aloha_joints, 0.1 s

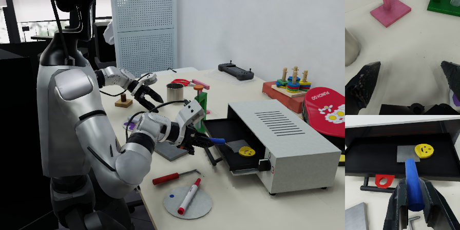R joints -23 -51 39 -39 74 14 -65, 317 -119 94, 91 3 -42, -1 -99 -11, 15. L joints -5 52 15 8 -21 26 -53, 305 293 32, 69 -43 -58, -53 -84 -1, 83. Camera -17 -776 510, 30 85 -42, 94 -33 0
[-0.092, 0.908, 0.253, 0.147, -0.361, 0.457, -0.929, 1.00, -0.402, -0.882, 0.681, -0.684, 1.291, 0.253, -1.138, 0.18]

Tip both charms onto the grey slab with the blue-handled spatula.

[-0.092, 0.908, 0.253, 0.147, -0.361, 0.457, -0.929, 1.00, -0.363, -0.925, 0.650, -0.684, 1.298, 0.232, -1.138, 0.00]
